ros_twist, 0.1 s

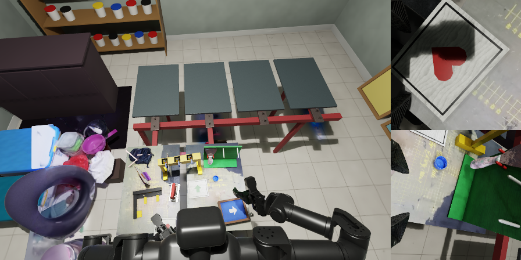R 311 -263 162, 55 17 -82, 29 -96 -1, 63. L 68 171 -11, 0 0 -100, 60 -80 0, 90. Camera 66 -2 1351, 48 0 -88, -4 -100 -2

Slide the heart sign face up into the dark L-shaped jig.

right_twist: {linear: {x: 0.000, y: 0.000, z: 0.000}, angular: {x: 0.00, y: 0.00, z: 0.00}}
right_gripper: {position: 0.062}
left_twist: {linear: {x: 0.012, y: 0.011, z: 0.009}, angular: {x: 0.00, y: 0.00, z: 0.00}}
left_gripper: {position: 0.089}
